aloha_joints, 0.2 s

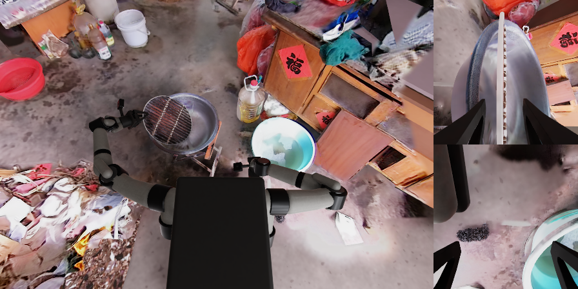R joints -54 74 -74 -142 -6 57 -57, 307 -176 313, 1 1 -100, 100 2 1, 89. L joints -56 60 -38 -54 94 57 -48, 544 382 473, 62 -69 -37, -12 -55 83, 36. Camera -190 6 1505, 49 1 -87, 3 -100 1
[-0.976, 1.041, -0.662, -0.945, 1.637, 1.003, -0.834, 0.40, -0.947, 1.289, -1.291, -2.477, -0.104, 0.996, -1.000, 0.99]

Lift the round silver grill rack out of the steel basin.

[-0.973, 1.026, -0.664, -0.946, 1.644, 0.995, -0.820, 0.39, -0.947, 1.289, -1.291, -2.477, -0.104, 0.996, -1.000, 0.99]
